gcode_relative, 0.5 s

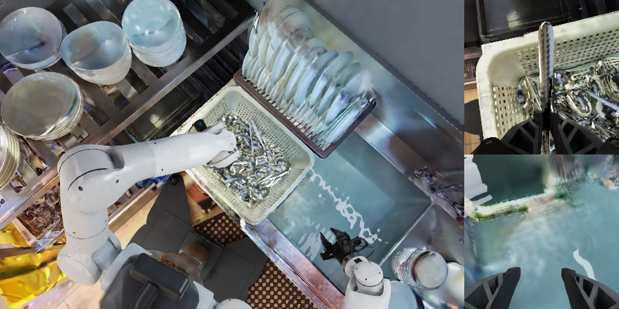R 353 -427 182, 38 45 -81, 76 -64 0, 41. L 423 98 356, 15 28 -95, 86 -51 -2, 5. Camera 233 -88 1367, 19 9 -98, 45 -89 0

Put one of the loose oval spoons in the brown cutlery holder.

T1 G91 G1 X0.0 Y0.0 Z0.0 A0.0 B0.0 C0.0 S40.1
T2 G91 G1 X-98.9 Y83.7 Z-12.6 A9.1 B-3.4 C13.6 S0.0
